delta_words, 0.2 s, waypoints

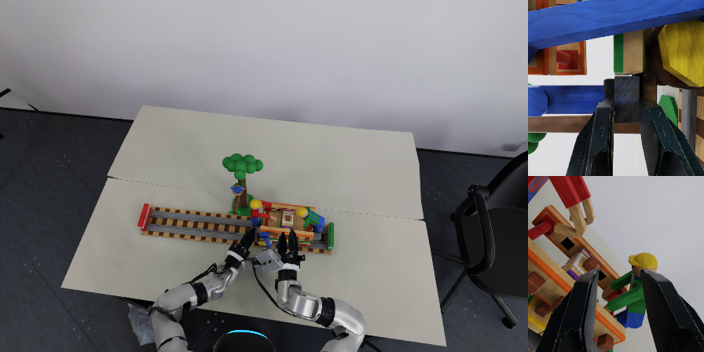R 78 875 306, 5 7 100, 65 -76 2, 30. L -20 1000 360, 53 0 85, 0 100 -1, 16. Camera 1073, 1 87 49, 100 -1 0

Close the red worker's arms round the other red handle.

R left 24 up 1 away 7 tipaway 1 tipright 12 open 1 L left 2 away 1 ccw 1 close 2
